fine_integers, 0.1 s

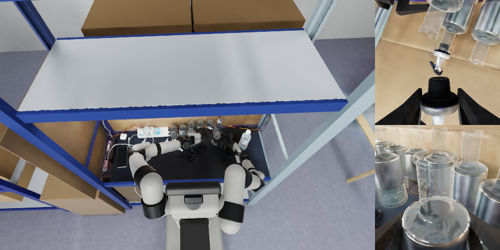R 524 -186 93, 63 78 -8, 78 -63 0, 56. L 500 -124 218, 65 -58 -48, 46 81 -36, 33. Camera -182 6 1332, 55 1 -84, -2 -100 -3
52407,-18597,9289,-17640,-8406,-16314,5604,49993,-12357,21782,3286,21236,-6939,3297

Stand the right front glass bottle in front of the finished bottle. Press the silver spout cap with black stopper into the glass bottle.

52413,-18603,9291,-17643,-8403,-16315,1480,50397,-13775,21503,5271,20449,-6325,0
